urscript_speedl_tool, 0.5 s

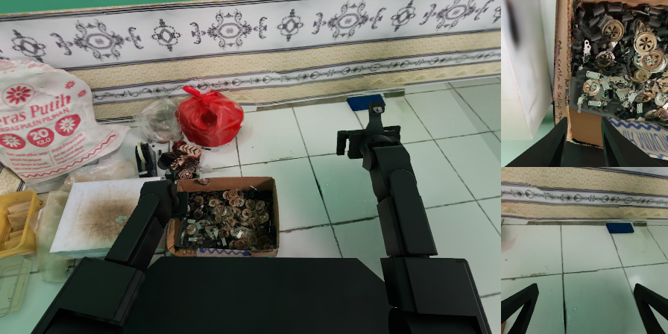R 305 483 391, 10 52 85, 99 -17 -1, 99. L -223 677 225, -1 100 1, 99 1 12, 35. Base. Camera 835, 1 86 50, 100 -1 0

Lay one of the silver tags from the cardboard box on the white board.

speedl(in_tool([0.000, 0.000, 0.000, 0.00, 0.00, 0.00]), a=5) # right
rq_move(2) # right
speedl(in_tool([-0.029, 0.127, 0.058, -0.04, 0.04, -0.08]), a=5) # left
rq_move(164) # left
set_base([0.000, 0.000, 0.000])
